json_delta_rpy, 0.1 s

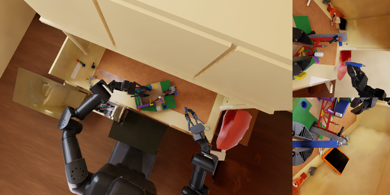R 533 -202 199, 69 65 -30, 71 -58 39, 16. L 552 84 169, 20 -94 -27, -98 -21 0, 22. Camera 413 46 1126, 11 4 -99, 38 -93 0

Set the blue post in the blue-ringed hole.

{"right": {"position": {"x": -2.2, "y": 22.0, "z": 9.3}, "rotation": {"roll": 4.9, "pitch": 1.2, "yaw": 1.3}, "grip": 0.00}}
